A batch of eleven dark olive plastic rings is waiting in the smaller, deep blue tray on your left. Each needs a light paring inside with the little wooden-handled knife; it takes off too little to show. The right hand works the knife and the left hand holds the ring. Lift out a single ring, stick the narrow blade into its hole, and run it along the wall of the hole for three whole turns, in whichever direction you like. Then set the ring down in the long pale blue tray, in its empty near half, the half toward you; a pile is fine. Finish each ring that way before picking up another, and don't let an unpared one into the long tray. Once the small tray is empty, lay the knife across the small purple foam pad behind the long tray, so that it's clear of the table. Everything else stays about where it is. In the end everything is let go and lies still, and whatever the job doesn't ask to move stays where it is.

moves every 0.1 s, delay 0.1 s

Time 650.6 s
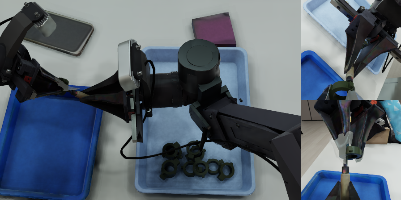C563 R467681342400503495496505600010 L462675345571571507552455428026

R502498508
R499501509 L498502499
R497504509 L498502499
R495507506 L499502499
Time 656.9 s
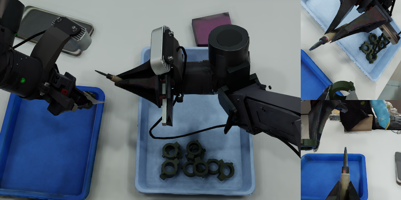C563 R481688354401511505506507600010 L473681341560579509564459435026

R520508515495506490491 L537505496499491505490
R519508514494507490491 L537506496499491505490
R519507513494507490491 L538507496499491505490
R519507513494506490491 L538508496499491505490
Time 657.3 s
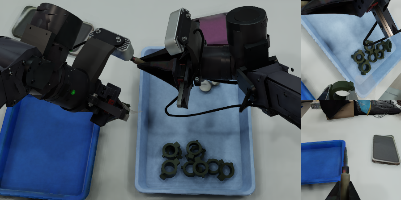C563 R490689363404524517520509598010 L486685338551585513574465443026

R520507513494506490491 L539507496499492505490
R519507513494507490491 L539506496499492505490
R519508513494507490491 L538507494499491505490
R518507512494506491491 L537508493498491505490
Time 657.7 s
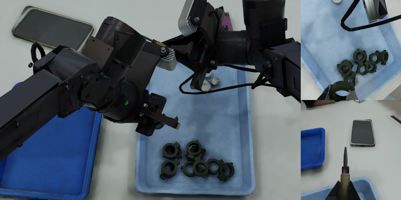C563 R499691372411536527533509594010 L500689336541590515582471451026

R519509512493506491491 L537509493498491505490
R519513513492507491491 L537511493498491506490
R519514512492507490491 L536511492498491506490
R518513512492506490491 L529519493497491506490
